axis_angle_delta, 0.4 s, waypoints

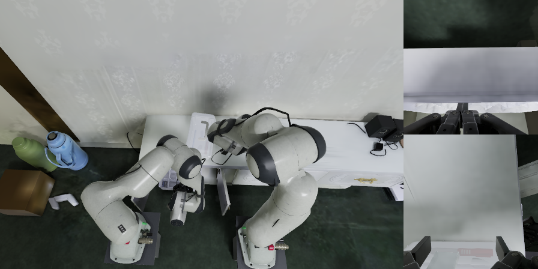R 449 -141 412, 17 21 -96, -97 20 -12, 88. L 335 85 76, 83 -1 -55, 1 100 1, 2. Camera -177 -12 1565, 51 0 -86, 4 -100 3

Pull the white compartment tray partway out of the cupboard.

left position: -0.6 0.5 -0.9; rotation: -0.35 -0.85 0.40 2.1; gripper: 1.8
